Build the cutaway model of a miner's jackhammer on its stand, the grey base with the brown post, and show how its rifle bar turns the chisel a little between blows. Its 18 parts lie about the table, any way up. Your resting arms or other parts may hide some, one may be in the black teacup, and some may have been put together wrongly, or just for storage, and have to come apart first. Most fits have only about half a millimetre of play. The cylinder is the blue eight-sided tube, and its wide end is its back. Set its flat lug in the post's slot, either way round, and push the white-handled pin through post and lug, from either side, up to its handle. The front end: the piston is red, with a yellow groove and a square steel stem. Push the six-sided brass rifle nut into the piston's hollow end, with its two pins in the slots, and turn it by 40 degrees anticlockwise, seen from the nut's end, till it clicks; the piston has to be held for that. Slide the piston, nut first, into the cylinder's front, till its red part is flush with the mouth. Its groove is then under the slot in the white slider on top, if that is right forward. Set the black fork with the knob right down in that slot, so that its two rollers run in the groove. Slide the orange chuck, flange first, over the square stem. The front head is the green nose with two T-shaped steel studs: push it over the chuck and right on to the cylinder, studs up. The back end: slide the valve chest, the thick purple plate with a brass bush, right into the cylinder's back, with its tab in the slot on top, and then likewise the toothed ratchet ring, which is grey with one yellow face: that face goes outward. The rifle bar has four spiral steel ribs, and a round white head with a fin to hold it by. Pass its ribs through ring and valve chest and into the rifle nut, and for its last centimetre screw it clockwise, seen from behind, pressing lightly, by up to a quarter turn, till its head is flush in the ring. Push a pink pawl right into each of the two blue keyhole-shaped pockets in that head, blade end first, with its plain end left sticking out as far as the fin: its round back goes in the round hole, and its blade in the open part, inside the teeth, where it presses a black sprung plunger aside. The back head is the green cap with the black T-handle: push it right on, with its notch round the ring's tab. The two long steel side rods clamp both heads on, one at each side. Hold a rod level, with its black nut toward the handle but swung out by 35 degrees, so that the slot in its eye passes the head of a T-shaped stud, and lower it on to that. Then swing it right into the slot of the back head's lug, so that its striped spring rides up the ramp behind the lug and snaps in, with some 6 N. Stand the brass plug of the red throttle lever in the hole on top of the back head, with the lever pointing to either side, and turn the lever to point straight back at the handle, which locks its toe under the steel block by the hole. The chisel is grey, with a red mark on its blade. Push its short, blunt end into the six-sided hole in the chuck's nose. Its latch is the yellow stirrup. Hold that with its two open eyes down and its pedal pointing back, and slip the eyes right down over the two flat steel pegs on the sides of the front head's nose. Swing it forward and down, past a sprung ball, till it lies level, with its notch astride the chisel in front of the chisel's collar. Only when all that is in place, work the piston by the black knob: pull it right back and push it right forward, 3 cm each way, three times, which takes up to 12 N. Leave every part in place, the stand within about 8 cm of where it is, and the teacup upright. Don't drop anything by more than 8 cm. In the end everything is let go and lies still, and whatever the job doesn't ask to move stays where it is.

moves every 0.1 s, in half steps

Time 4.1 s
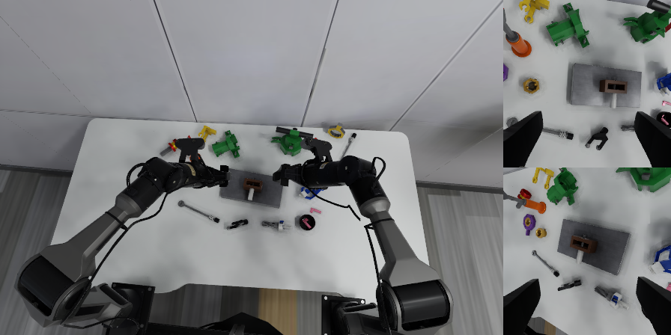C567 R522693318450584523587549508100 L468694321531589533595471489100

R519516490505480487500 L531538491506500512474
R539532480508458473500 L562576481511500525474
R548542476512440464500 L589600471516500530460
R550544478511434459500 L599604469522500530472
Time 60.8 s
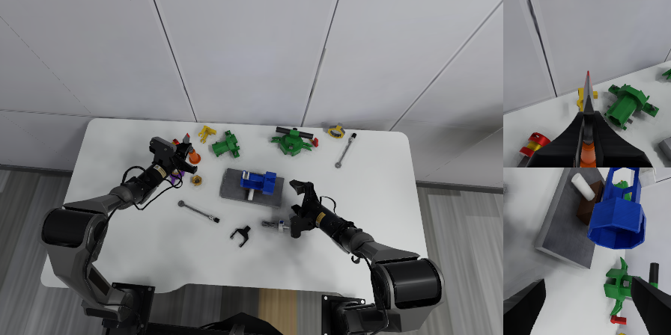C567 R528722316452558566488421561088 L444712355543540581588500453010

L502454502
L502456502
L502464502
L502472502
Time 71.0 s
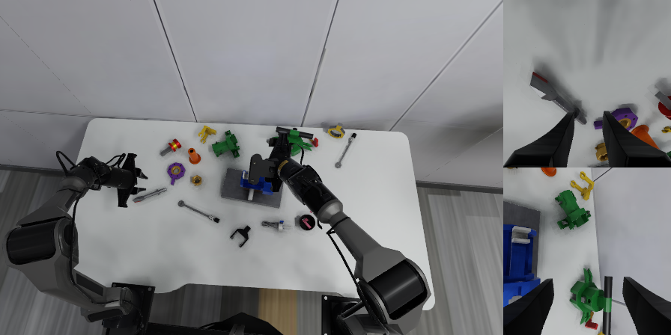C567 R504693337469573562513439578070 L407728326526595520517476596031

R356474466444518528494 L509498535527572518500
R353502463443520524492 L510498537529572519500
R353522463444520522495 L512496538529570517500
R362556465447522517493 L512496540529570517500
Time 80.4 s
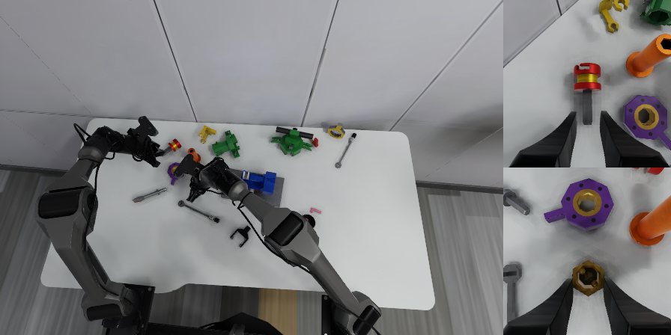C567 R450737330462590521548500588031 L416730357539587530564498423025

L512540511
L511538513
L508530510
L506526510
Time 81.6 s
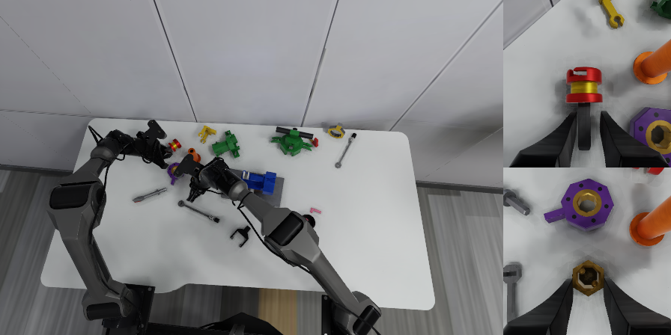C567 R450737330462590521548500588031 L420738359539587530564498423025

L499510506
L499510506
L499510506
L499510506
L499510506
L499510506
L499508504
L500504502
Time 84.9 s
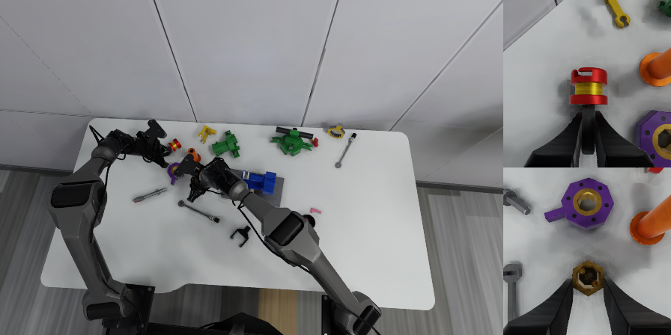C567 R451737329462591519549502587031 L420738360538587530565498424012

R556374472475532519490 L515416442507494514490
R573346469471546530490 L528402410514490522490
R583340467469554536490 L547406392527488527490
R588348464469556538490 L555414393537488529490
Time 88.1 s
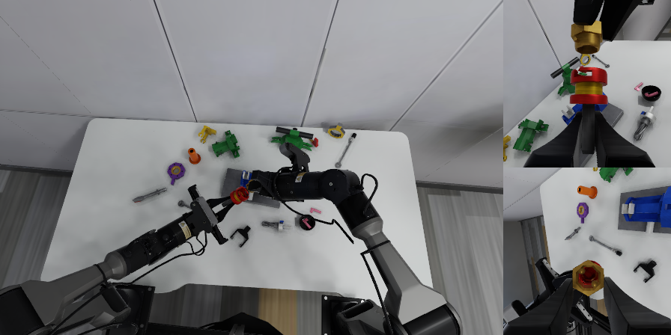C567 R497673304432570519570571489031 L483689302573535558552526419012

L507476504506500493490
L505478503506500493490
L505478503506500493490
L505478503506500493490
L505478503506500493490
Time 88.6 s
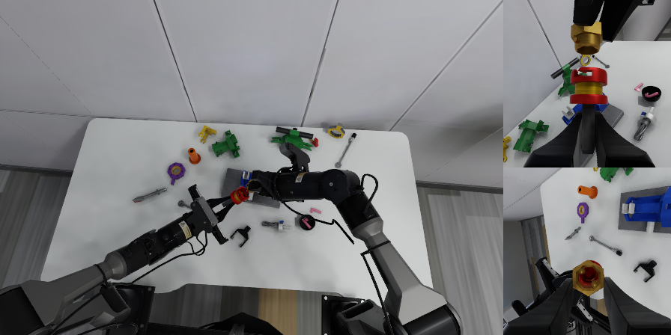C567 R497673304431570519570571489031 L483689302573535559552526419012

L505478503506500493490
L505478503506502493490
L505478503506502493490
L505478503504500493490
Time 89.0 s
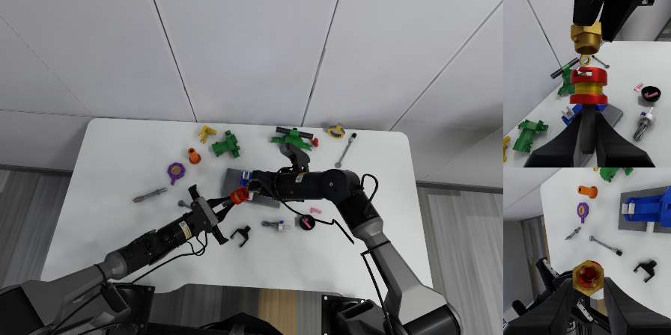C567 R497673304431570519570571489031 L484689302573535558552526419012

L505478503506500493490
L505478503506500493490
L505478505506500493490
L505478505506500493490
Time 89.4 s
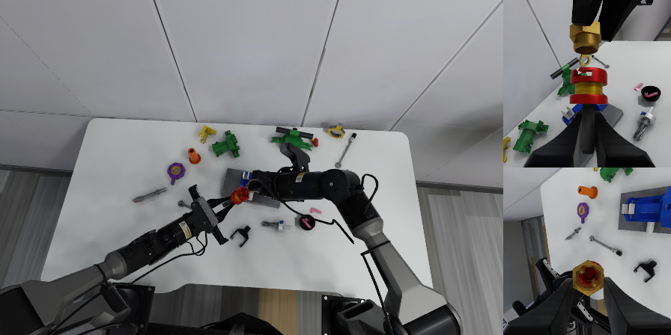C567 R497673304431570520570571489031 L484689302573535558552527419012

L505478505504500493490
L505478505504500493490
L505478505504500493490
L505480503506500493490
L505480503506500493490
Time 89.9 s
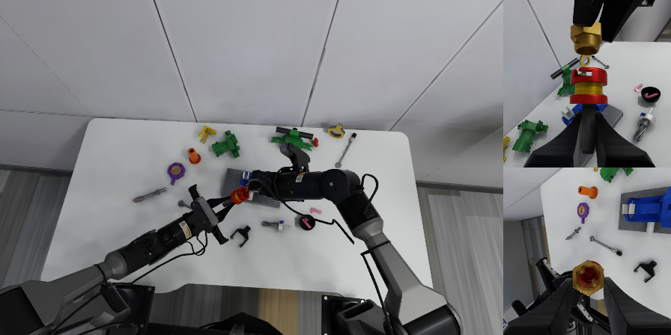C567 R497673304431570520570571490031 L484689302573535558552526419012

L505480503506500493490
L503480503506500493490
L503480503506500493490
L505480503506500493490
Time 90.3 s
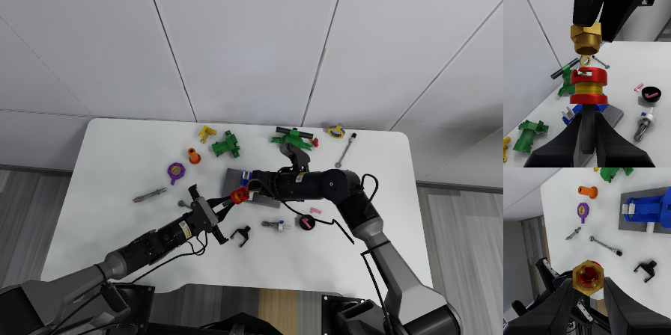C567 R497673304431570520570571490031 L484689302573535559552526419012

L505480503506500493490
L505480503506500493490
L505480503504500493490
L505480503504502493490
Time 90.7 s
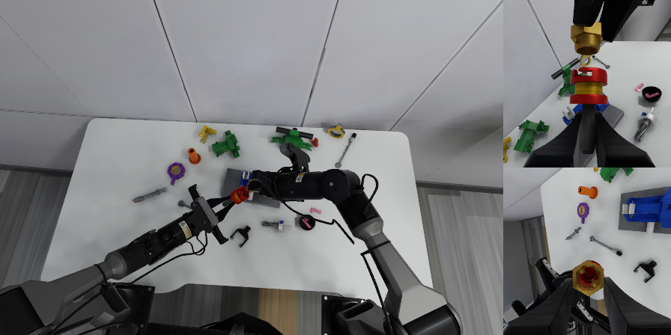C567 R497673304431570520570571490031 L484689302573535559552526419012

L505480503504500493490
L505480503504500493490
L505480503506502493490
L503480505506500493490
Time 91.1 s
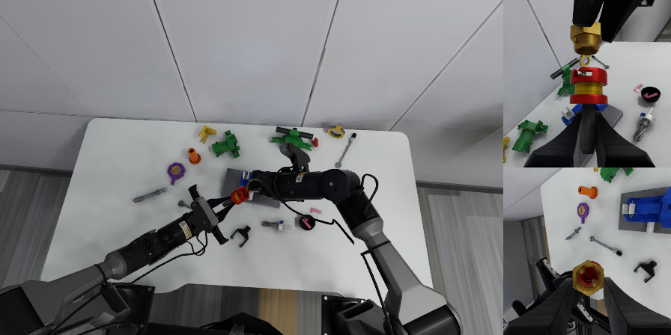C567 R497673304431570520570571490031 L484689302573535558552526419012

L505480503506500493490
L505480503506500493490
L505480503506500493490
L503480505506500493490
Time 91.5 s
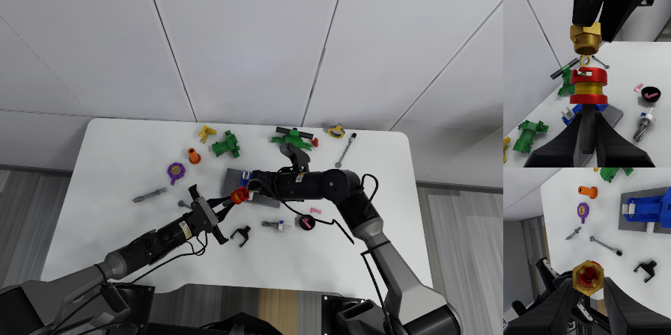C567 R497673304431570520570571490031 L484689302573535558552526419012

L503480505506500493490
L505480505506500493490
L505480503506500493490
L505480503506500493490
L505480505506500493490
L505480503506500493490
L503480503504500493490
L505480503506500493490
L505480503504500493490
L505480503506500493490
R500504500497500503490 L505480503504500493490
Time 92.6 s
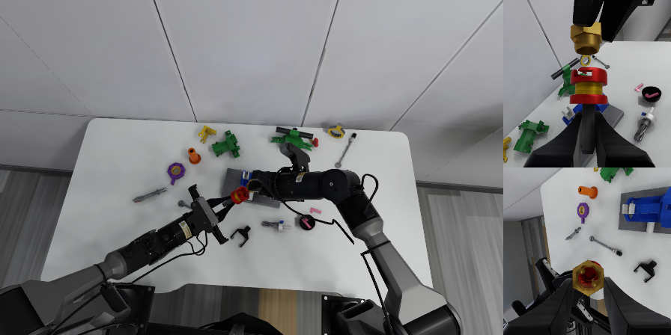C567 R498672304431570520570571490031 L484689302573535559552527419012

R500510500496498507490 L505480503504500493490
R502514498493498511490 L505480503504500493490
R501520496492496510490 L505480503504500493490
R495522495492498506490 L505480503504500493490
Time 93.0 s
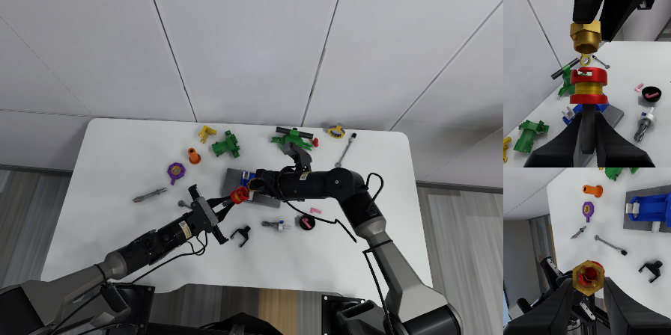C567 R498672304427566518565575489031 L484689302573535559552527419012

R489524493493498503490 L505480503504500493490
R491524494494498501490 L503482503504502493490
R489524495 L503484503503502495490
R486526497 L502488500
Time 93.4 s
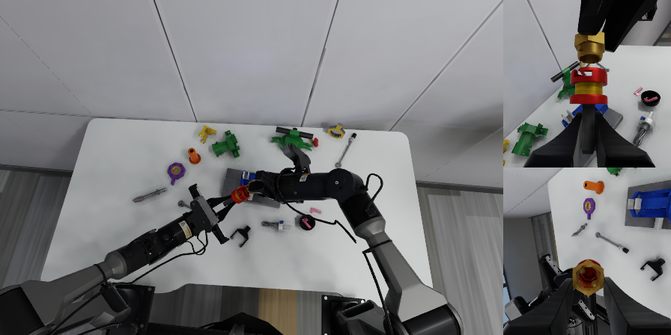C567 R497673303426565517564576489031 L484688302574533558552525419012

R486524499 L502492500
R490524500 L500492502
R492522500 L500492502
R492520500 L500492502
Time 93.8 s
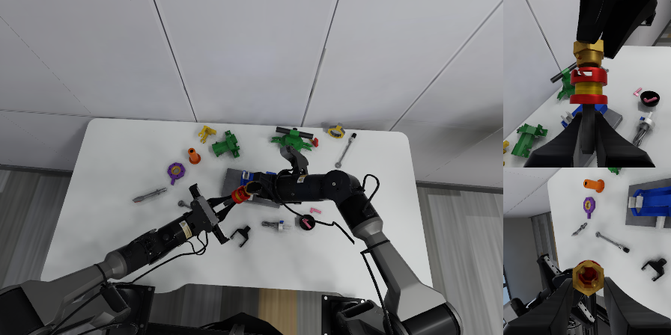C567 R496674303426565517564576489031 L485687302574533558552525419012

R492520500 L500494502
R494518501 L500494502
R496518501 L500494502
R496518501 L500494502
R496518501 L500494502
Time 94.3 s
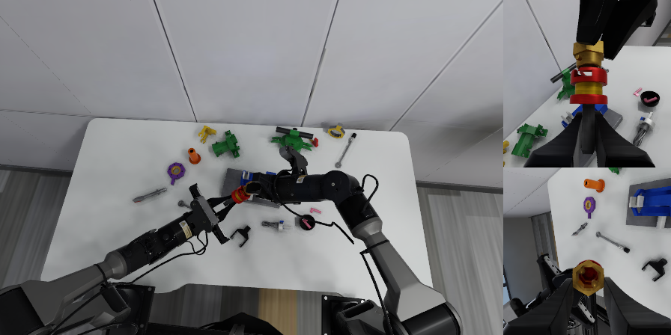C567 R496674303426565517564576489031 L484687302574533558552525419012

R496518501 L500494502
R496516501 L500494502
R498508502 L500496500
R498506498 L500496498
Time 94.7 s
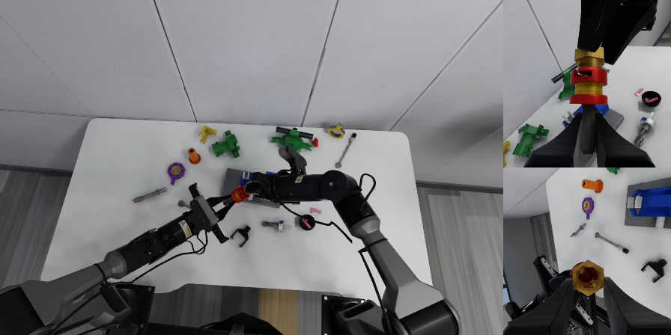C567 R495676303426565517564576488031 L484687303574533558553526419012

R498506498 L500496498
R498506498 L500496498
R498506498 L502496498
R498506498 L502496498
R498506498 L500494498
R498506498 L500496498
R499506496 L502496498
R499504496 L502494498
R499504496 L502494498
R499502496 L502494498
R499502496 L502494498
R499502496 L502494498
R499502496 L502494500
R499502496 L500494500
R499502496 L500494500
R498502498 L502494498
L502494498
L502494498
L502494498
L502494500
L500494500
L500494500
L502494498
L502494498
L502492500
L502492500
L502492500
L502492500
L502492500
L502492500
L502492500
L502492498
L502492498
L502492500
L502492500
L502492500
L502492498
L502492498
L502492500
L502492500
L502492500
L502492498
L502492498
L502492500
L502492500
L502492500
L502492498
L502492498
L502492500
L502494500
L502492500
L502492498
L502494498
L502492500
L502492500
L502492500
L502494500
L502494500
L502492500
L502492498
L502492498
L502492500
L502492500
L502494500
L502494500
L502492500
L502492498
L502492498
L502492500
L502494500
L502492500
L502492500
L502492498
L502492500
L502494500
L502492500
L502492500
L502494500
L502492500
L502492500
L502492498
L502494500
L502492500
L502492500
L502492498
L502492500
L502494500
L502494500
L502492500
L502492498
L502492498
L502494500
L502492500
L502492498
L502492498
L502492500
L502492500
L502494500
L502494500
L502492500
L502492498
L502494498
L502494500
L502494500
L502492500
L502492500
L502492498
L502492498
L502494500
L502494500
L502492500
L502492498
L502494500
L502492500
L502492500
L502492498
L502492500
L502494500
L502492500
L502492500
R500498498500502498490 L502494500
R498498498 L502492500
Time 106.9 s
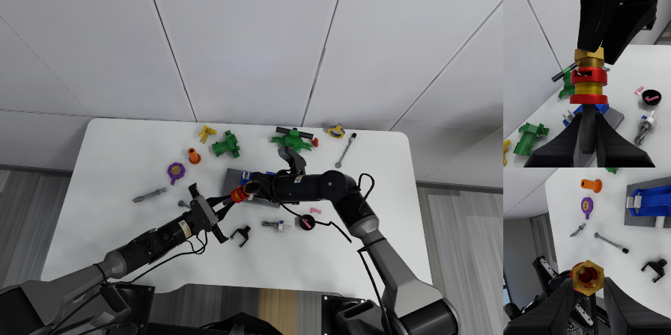C567 R495676303427566517565575487031 L484688303574533558552526419012

L502492498
R498496498501502496490 L502492498
R498494498 L502492500
R498494498 L502492500
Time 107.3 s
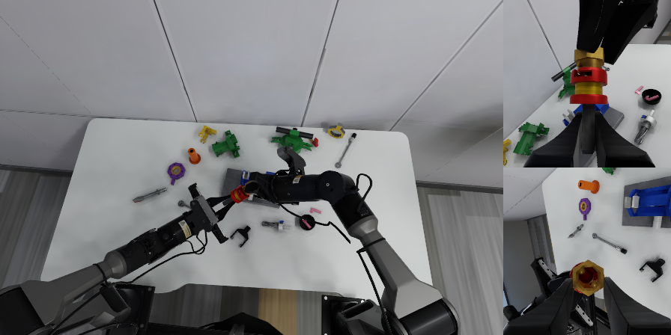C567 R495677303428567517566574486031 L484688303574534558552526419012

R499494496500500498490 L502492500
R499494496 L502492500
R498494498 L502492498
R498494498 L502492500
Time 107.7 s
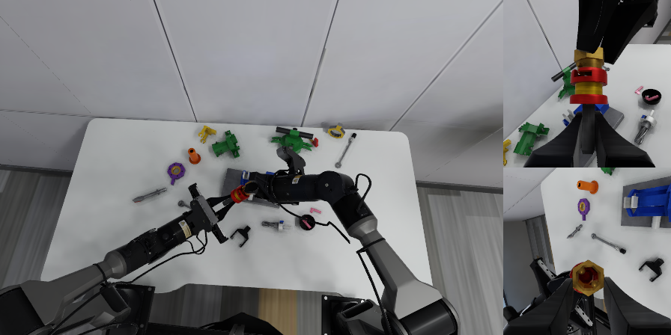C567 R495677303429568518567573486031 L484688303574534558552526419012

R498494498 L502492500
R498494498 L502492500
R498494498 L502492500
R498494498 L502492500
R498494498 L502492500
R498494498 L502492500
R498496498 L502494500
R498496498 L502494498
R498496498 L502494498
R498496498 L502494498
R500496498 L502494498
R500498498 L502494498
R500498498 L502496498
L502496500
L502496500
L502496500
L502496498
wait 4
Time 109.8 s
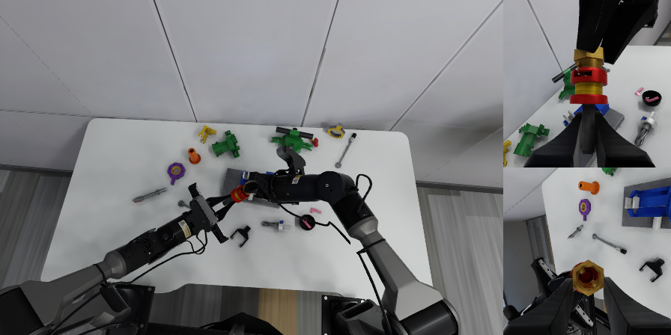C567 R495676303429568518567573487031 L484687303574533559553526419012

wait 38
R498498500
hold
R498498498
R498496498
R498496498
hold
hold
R498496498
R498496498
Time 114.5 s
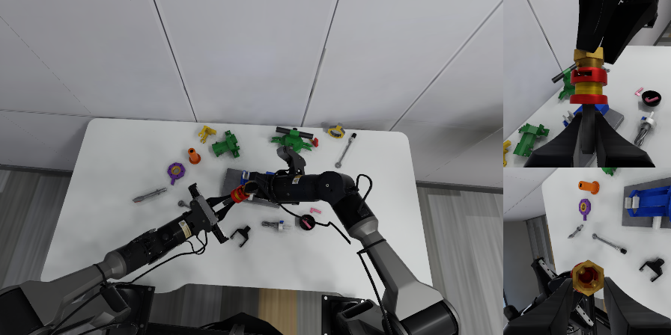C567 R495676303429568518567573487031 L484687303574533559552526419012

hold
hold
hold
hold
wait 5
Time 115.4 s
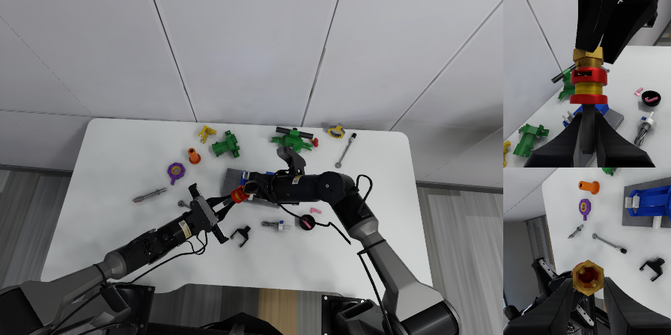C567 R495675303429568518567573487031 L484687303574533558552526419012

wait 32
R502500500
R504498499
R506496499498498500490
R508494500
R509496504
R510500508 L492512500
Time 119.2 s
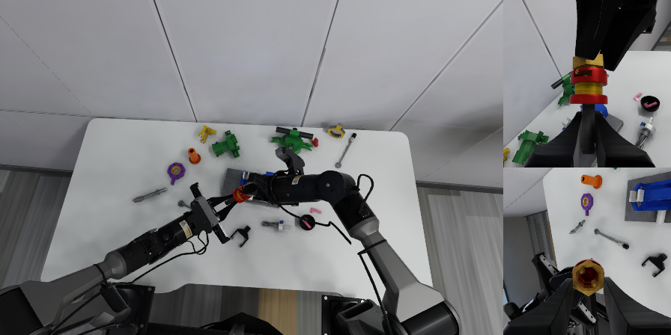C567 R494674301428568515566574487031 L486685302576530558552527419012

R512502511 L491516502497496503490
R512502511 L492516500
R512502511 L492516500
R512502511 L492516500495498503490
